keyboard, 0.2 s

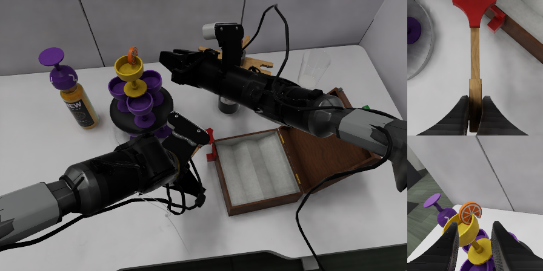R -58 417 419, -80 15 58, 57 50 66, 27. L -54 564 252, 8 93 35, 82 13 -56, 11. Camera 694, 0 86 51, 100 0 0

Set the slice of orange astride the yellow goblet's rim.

R> d17 f2 k1 e4 l3 x1 L> d25 f6 w3 i2 q1 j1 x2
